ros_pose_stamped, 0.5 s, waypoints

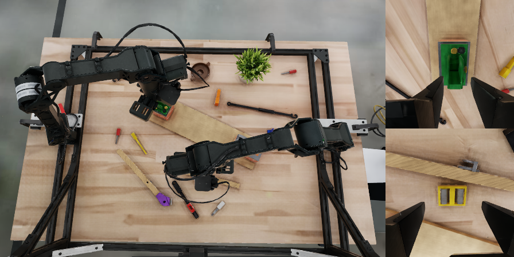R -94 -19 50, 1 0 -100, 3 100 0, 71. L 110 138 133, 0 0 -100, -90 43 0, 33. Camera -170 12 913, 23 1 -97, 2 -100 0
right_pose: {position: {x: -0.0943, y: -0.0192, z: 0.0505}, orientation: {x: 0.016, y: 1.000, z: -0.001, w: 0.003}}
right_gripper: {position: 0.0707}
left_pose: {position: {x: 0.1096, y: 0.1384, z: 0.1334}, orientation: {x: -0.536, y: 0.844, z: -0.001, w: 0.000}}
left_gripper: {position: 0.0327}

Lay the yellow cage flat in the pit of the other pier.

right_pose: {position: {x: -0.0940, y: -0.0192, z: 0.0160}, orientation: {x: 0.016, y: 1.000, z: 0.004, w: 0.001}}
right_gripper: {position: 0.0698}
left_pose: {position: {x: 0.1096, y: 0.1381, z: 0.1356}, orientation: {x: -0.536, y: 0.844, z: -0.002, w: 0.000}}
left_gripper: {position: 0.0328}
